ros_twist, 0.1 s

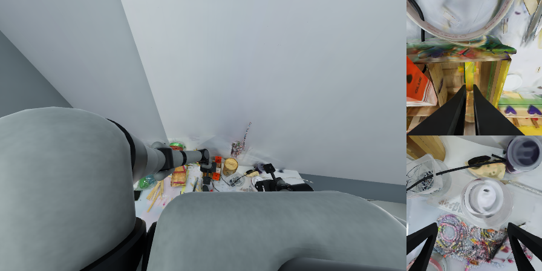R 304 -278 145, 44 8 -89, 17 -98 0, 89. L 444 25 39, 17 0 -98, 13 99 2, 8. Base. Camera 65 59 788, 69 0 -72, 0 -100 0

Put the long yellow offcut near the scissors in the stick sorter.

right_twist: {linear: {x: 0.000, y: 0.000, z: 0.000}, angular: {x: 0.00, y: 0.00, z: 0.00}}
right_gripper: {position: 0.089}
left_twist: {linear: {x: -0.005, y: -0.041, z: 0.020}, angular: {x: -0.11, y: -0.02, z: -0.05}}
left_gripper: {position: 0.022}
cmd_vel: {linear: {x: 0.000, y: 0.000}, angular: {z: 0.00}}
